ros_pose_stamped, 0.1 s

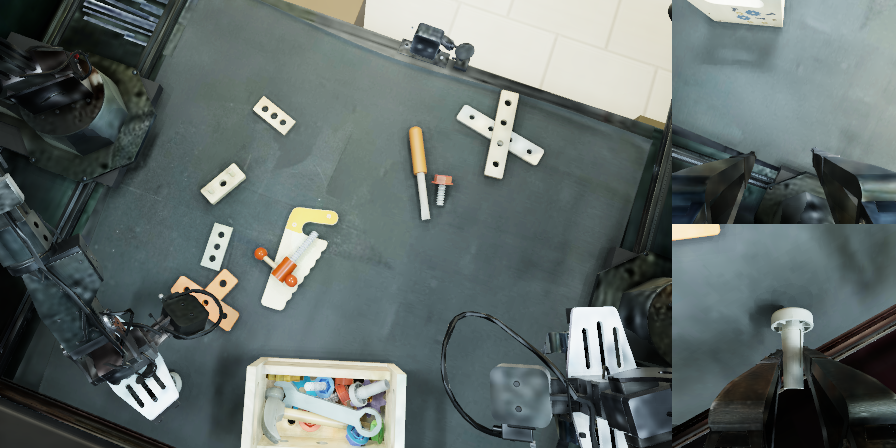R 340 -189 53, 35 17 -92, 37 88 30, 12. L 132 266 209, 3 -8 -100, -93 -38 1, 47. Camera 153 18 779, -17 -7 -98, -35 94 0
right_pose: {position: {x: 0.3398, y: -0.1891, z: 0.0530}, orientation: {x: 0.212, y: 0.957, z: 0.122, w: 0.155}}
right_gripper: {position: 0.0122}
left_pose: {position: {x: 0.1316, y: 0.2660, z: 0.2085}, orientation: {x: 0.829, y: -0.557, z: 0.033, w: 0.027}}
left_gripper: {position: 0.0467}

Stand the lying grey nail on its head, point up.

right_pose: {position: {x: 0.3451, y: -0.1772, z: 0.0644}, orientation: {x: 0.144, y: 0.960, z: 0.090, w: 0.223}}
right_gripper: {position: 0.0000}
left_pose: {position: {x: 0.1318, y: 0.2662, z: 0.2083}, orientation: {x: 0.829, y: -0.557, z: 0.033, w: 0.027}}
left_gripper: {position: 0.0476}
